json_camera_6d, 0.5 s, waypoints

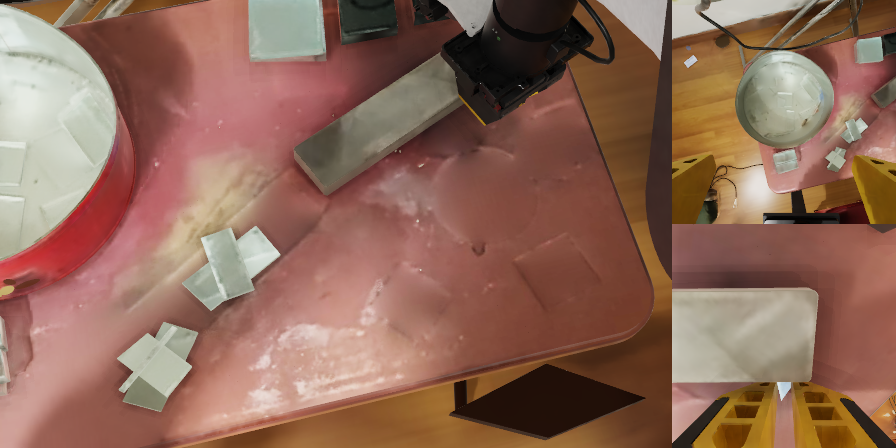R 135 -106 800, -4 37 93, 80 -55 25, 8. L -274 -92 469, -1 -7 100, 100 1 1, 94. Camera 701, 1 -40 -91
{"right": {"position": [0.135, -0.106, 0.800], "rotation": [-0.600, -0.752, 0.272, 0.799, -0.548, 0.248], "gripper": 0.008}, "left": {"position": [-0.274, -0.092, 0.469], "rotation": [0.006, -0.997, -0.074, 1.000, 0.005, 0.006], "gripper": 0.094}}

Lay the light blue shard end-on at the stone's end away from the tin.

{"right": {"position": [0.135, -0.117, 0.785], "rotation": [-0.598, -0.766, 0.236, 0.800, -0.554, 0.230], "gripper": 0.023}, "left": {"position": [-0.274, -0.092, 0.469], "rotation": [0.006, -0.997, -0.074, 1.000, 0.005, 0.006], "gripper": 0.094}}
